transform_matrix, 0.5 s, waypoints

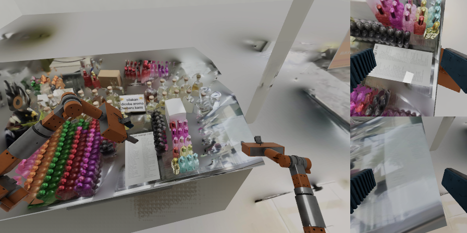R 595 -410 99, 75 -3 -66, -2 -100 3, 88. L 537 196 264, 21 -50 -84, -93 -37 -1, 84. Base. Camera 61 2 843, 71 0 -71, 0 -100 0
right matrix: 0.661 -0.019 0.750 0.595 0.011 -0.999 -0.035 -0.410 0.750 0.031 -0.660 0.099; gripper: 0.088
left matrix: 0.307 -0.929 0.207 0.537 -0.781 -0.370 -0.503 0.196 0.544 -0.007 -0.839 0.264; gripper: 0.084
base: 0.000 0.000 0.000

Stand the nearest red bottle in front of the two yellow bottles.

left matrix: 0.264 -0.941 0.212 0.546 -0.721 -0.338 -0.604 0.047 0.641 0.006 -0.768 0.147; gripper: 0.056
